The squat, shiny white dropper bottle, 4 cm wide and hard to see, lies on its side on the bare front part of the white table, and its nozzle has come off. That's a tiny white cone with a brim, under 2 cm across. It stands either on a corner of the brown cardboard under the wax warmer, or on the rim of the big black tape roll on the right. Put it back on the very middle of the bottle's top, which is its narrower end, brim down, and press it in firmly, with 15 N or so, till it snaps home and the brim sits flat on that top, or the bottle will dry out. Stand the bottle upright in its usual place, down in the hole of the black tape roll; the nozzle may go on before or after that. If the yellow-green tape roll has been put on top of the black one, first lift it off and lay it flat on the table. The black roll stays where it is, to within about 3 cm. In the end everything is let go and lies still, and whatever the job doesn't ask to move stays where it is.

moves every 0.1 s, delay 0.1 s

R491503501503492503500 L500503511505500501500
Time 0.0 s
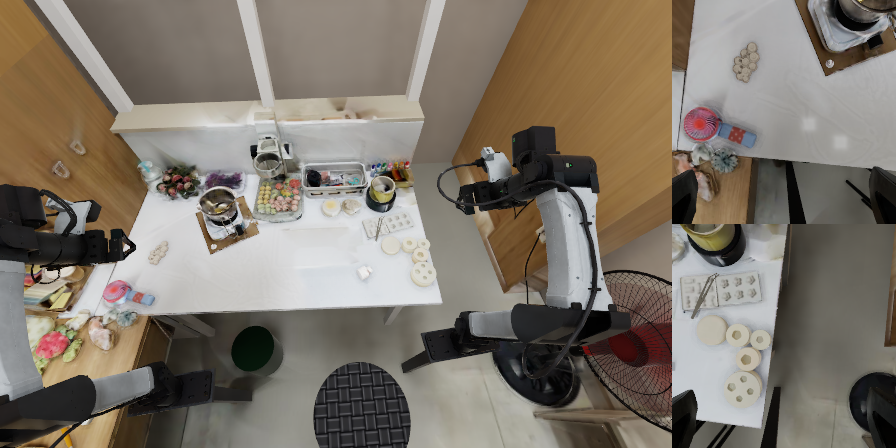C557 R593643361491589545598500519098 L375645325494590544598498517098

R481505503506484505500 L501507521510500502500
R469514501509473508500 L505517532514500503495
R460517499513465511500 L509521540518501504495
R454524497514459513495 L512528547521501504492
R451527497515456514495 L513532552522501504492
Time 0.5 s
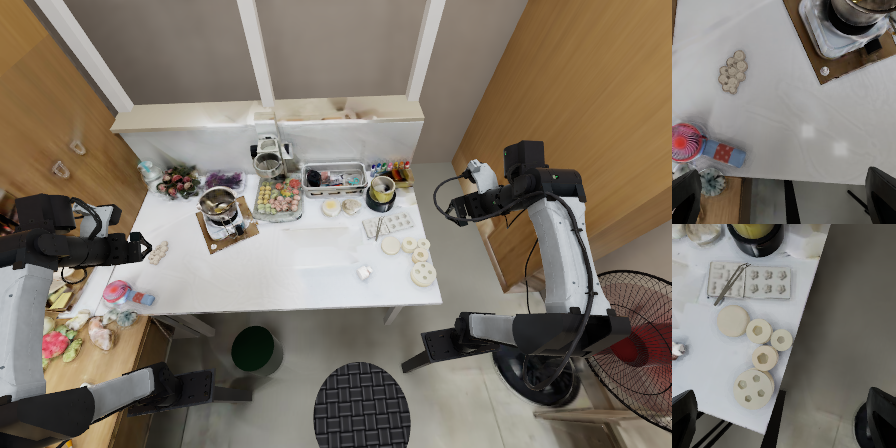C557 R586652359474587542591507541098 L379656332496587549599497514093

R450529498516455514493 L513533555523501503492
R449530497516454514500 L514531557524502503492
R449530495516454515495 L514529556524501503492
R448531494516453516500 L515530556523502503492
R449535493514454516500 L514532555522502502492
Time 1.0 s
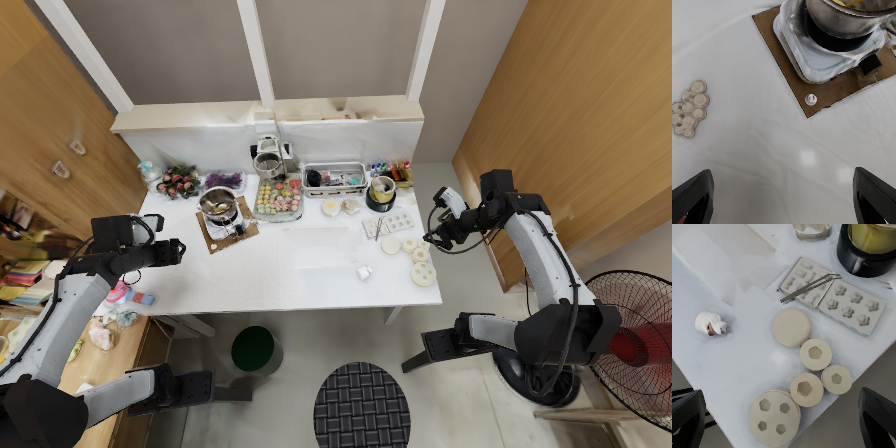C557 R572668356446578530562514577089 L387677344497580559600497508080

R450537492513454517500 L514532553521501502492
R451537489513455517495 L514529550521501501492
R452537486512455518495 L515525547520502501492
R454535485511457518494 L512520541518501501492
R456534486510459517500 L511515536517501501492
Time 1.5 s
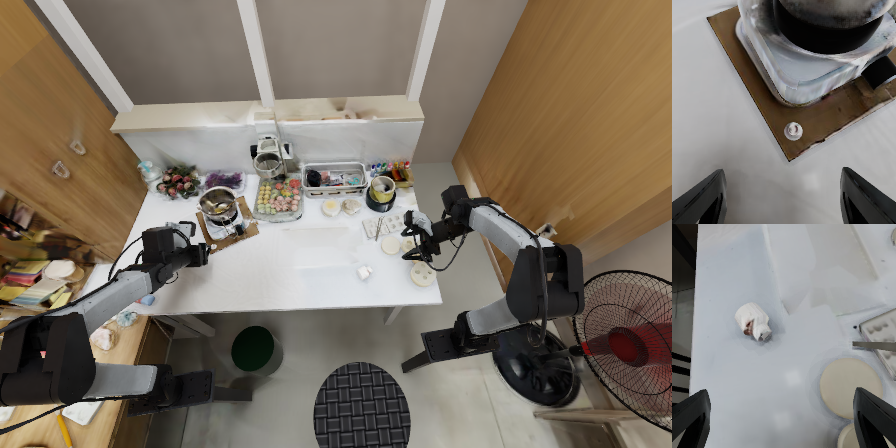C557 R553689352425566495504513599082 L395702358500573568600498502064

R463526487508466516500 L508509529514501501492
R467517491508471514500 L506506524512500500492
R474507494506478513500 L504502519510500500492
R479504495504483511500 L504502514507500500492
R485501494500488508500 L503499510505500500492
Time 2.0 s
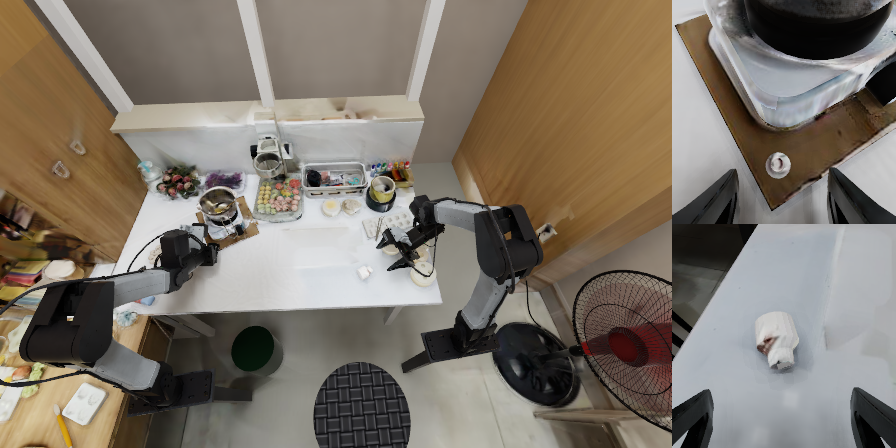C557 R541702349425558469464503593080 L398710365501567574600499499050

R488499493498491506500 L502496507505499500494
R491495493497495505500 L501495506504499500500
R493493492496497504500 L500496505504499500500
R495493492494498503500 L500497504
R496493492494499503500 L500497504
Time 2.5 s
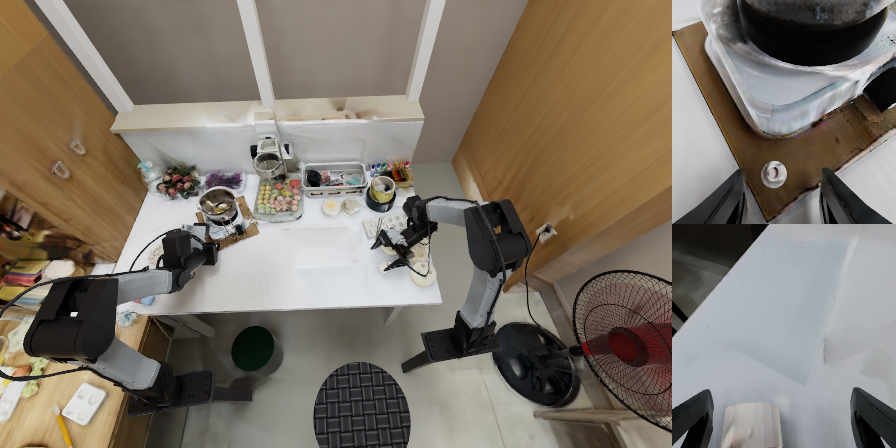C557 R538704349426557465456497590080 L398710366501565576600499499043

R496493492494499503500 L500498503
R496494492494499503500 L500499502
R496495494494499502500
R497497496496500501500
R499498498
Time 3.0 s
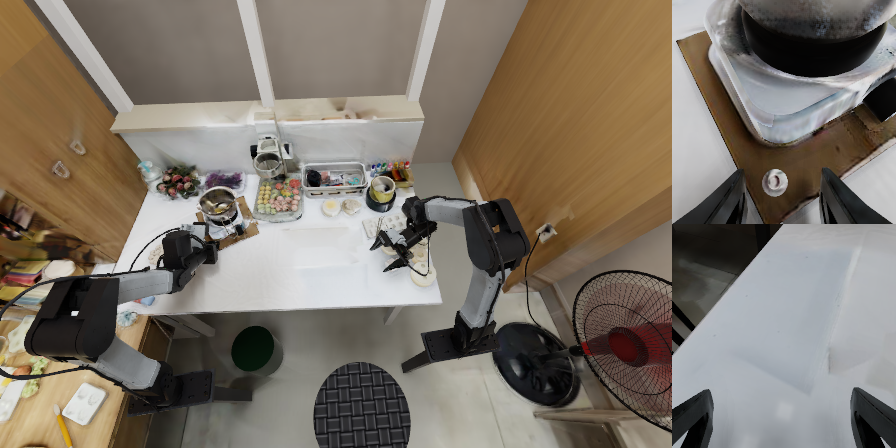C557 R537703348425554462455499589080 L398710367501563578600499500043

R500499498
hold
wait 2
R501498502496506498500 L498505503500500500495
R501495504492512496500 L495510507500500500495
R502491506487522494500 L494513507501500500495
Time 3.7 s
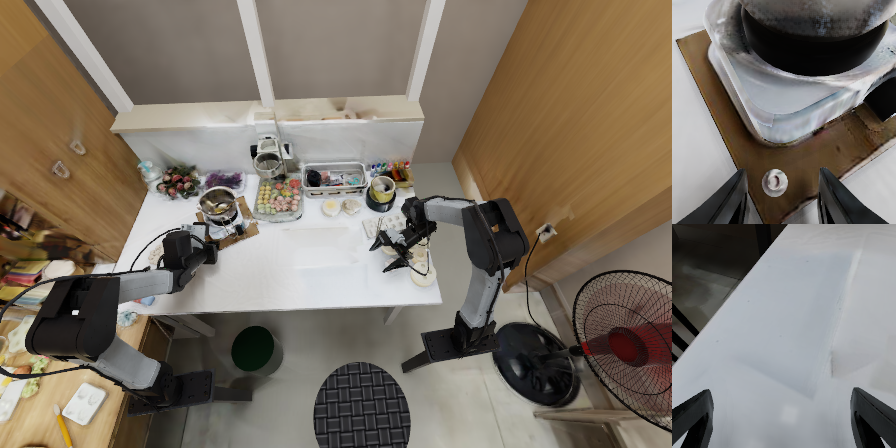C557 R537703347424553461457504590080 L398711367501564577600499500040

R503486510484529492500 L495510508
R505483512481534491500 L496504507503501500500
R507483516479538490500 L496503505
R509487515477540489500 L496500503
R510489514477541488500 L497499502
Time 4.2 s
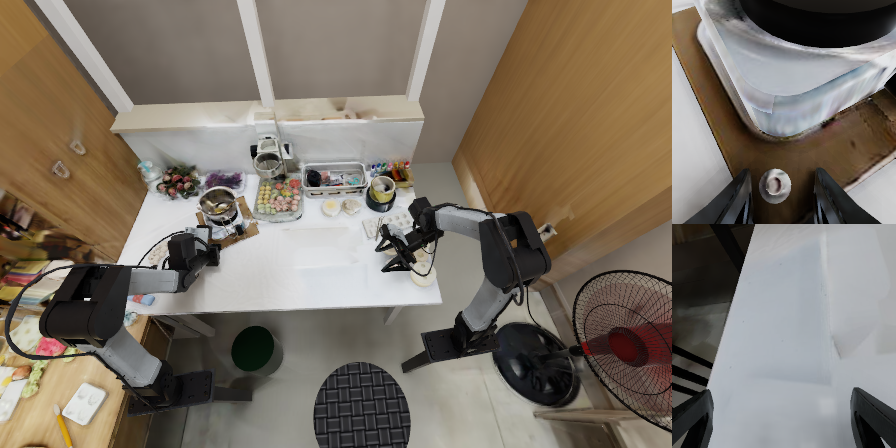C557 R538698346420554475490530595080 L398716368500564577600499500037

R511492515477541486500 L497499501
R512495516477542485500 L497499501
R513498516477542485500 L497499501500501500495
R514500515477542485500 L497499501500501500495
R514500516479542485500 L498499501500501500492
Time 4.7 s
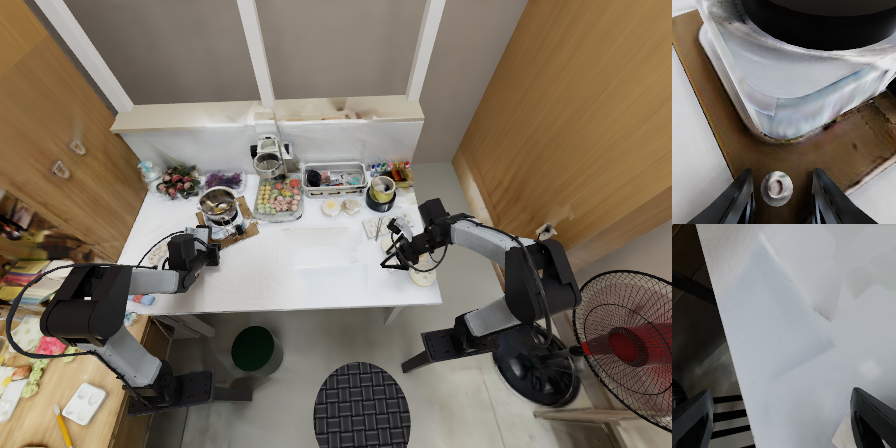C557 R542695346422562492538557573080 L397716368500563577600499500034

R513501515480542485500 L500499501500501500492
R512502514480541485500 L501499501500501500492
R513503513480542485500 L500500501500500500492
R515504512480542485500 L500500501500500500492
R515503512480542485500 L500500501500500500492
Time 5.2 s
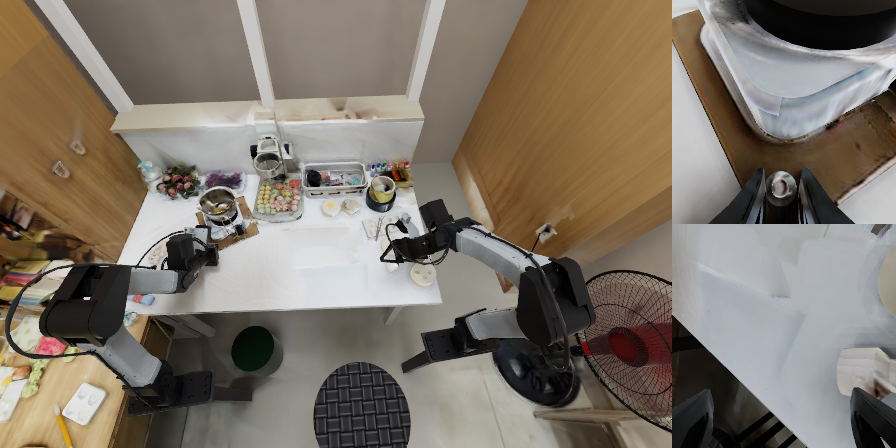C557 R546696346434575503573563528080 L397716368501563577600499500020

R515502513481542486500 L500492499498500500492
R514500515482542486500 L500485497497500500493
R513500516483541485500 L500477497498500500495
R512502515483541485500 L500469499500500500495
R512506514482541485500 L500468503502500500506
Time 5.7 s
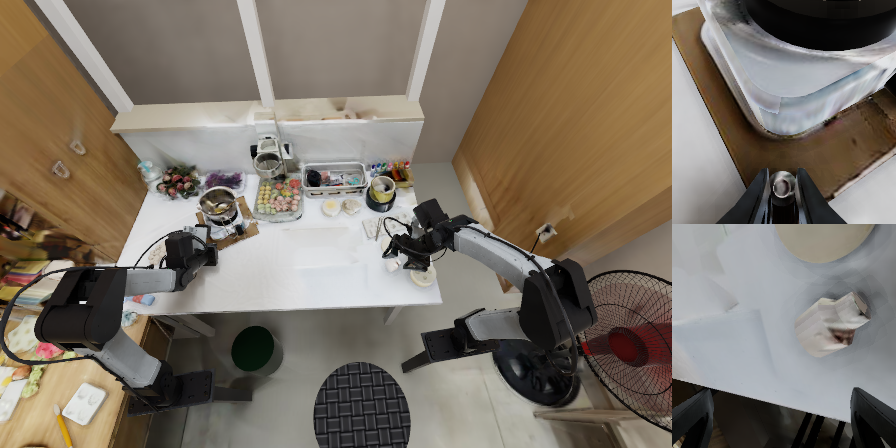C557 R549698345450587504583549474080 L397714367501566575600499499017

R513508512481541485500 L499471504
R513508512482539485500 L499481502
R511507513484536486500 L499487500
R509506513488531488500 L500490500
R509505512491526489500 L500489501
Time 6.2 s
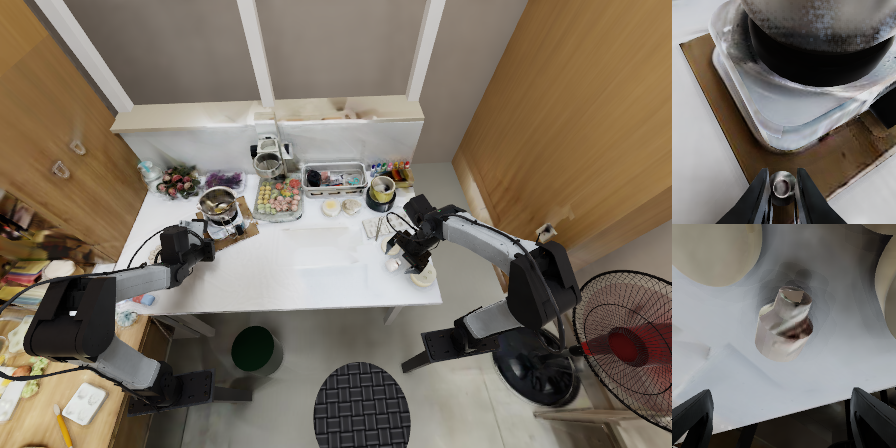C557 R551701345465594495568522430080 L397709368501565576600499499017

R508503512494520491500 L500487502503500500500
R506502513497516492500 L500487503503500500500
R505501514500511494500 L500488503503500500500
R505500514501508494500 L500491502
R505500513503505495500 L500496501
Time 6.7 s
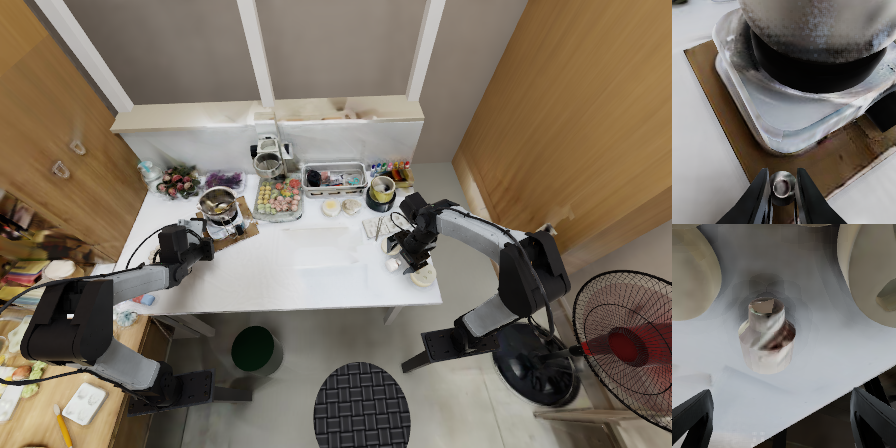C557 R552702345470595490553507415080 L397706368501564577600499499017

R505500513504504496500
R505500512505503496500
R505500512505502496500
R504500512505502497500
R502499510504501498500
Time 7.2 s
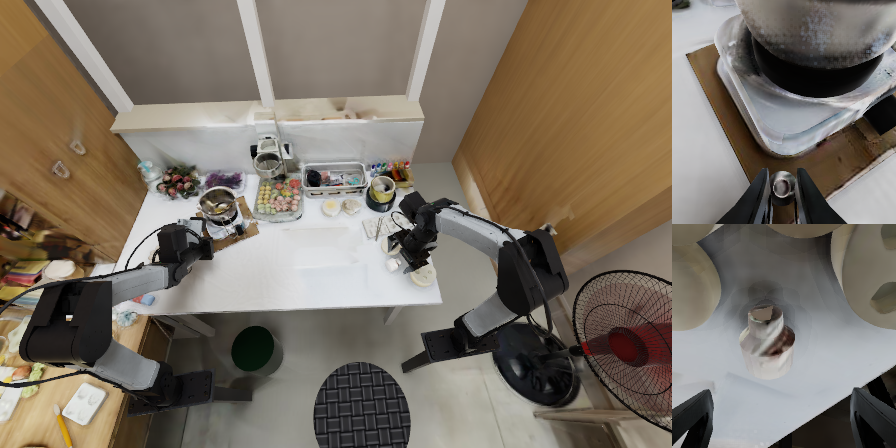C557 R553702346473596490550506414080 L397706368501564577600499499017

R500500507503500499500
R499500505
R499500503
hold
hold
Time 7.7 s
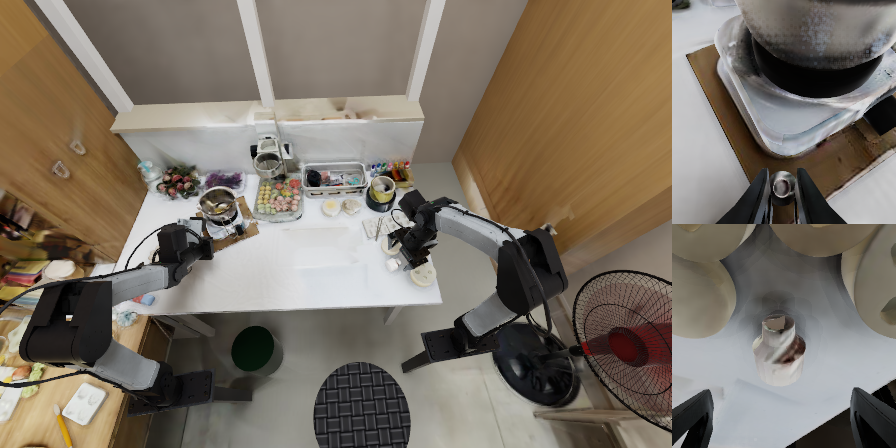C557 R553702349474596494550508414080 L397706368501564577600499499017

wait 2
R496508504501501501495
R492517509502501502495
R492525507501501502492
R492531503500501501492
R495528496499501500492
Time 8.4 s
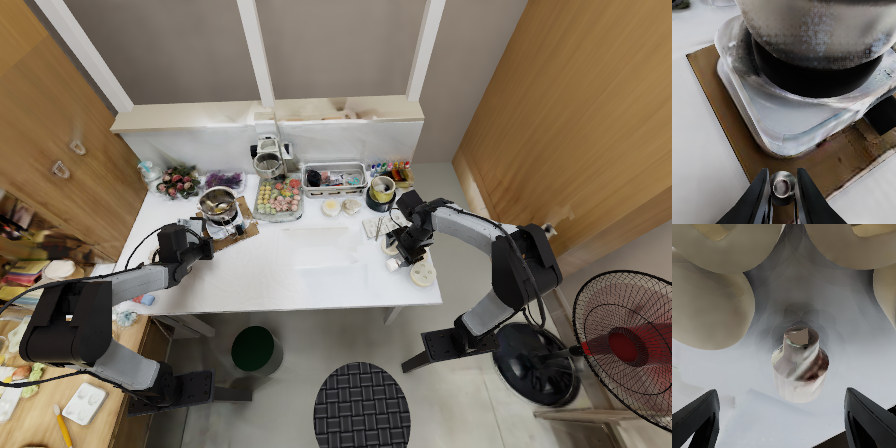C557 R552706352473596496549510414071 L397706368501564577600499499017

R495524494499500500493
R497518493499500500494
R498515492
R499512492
R500508492
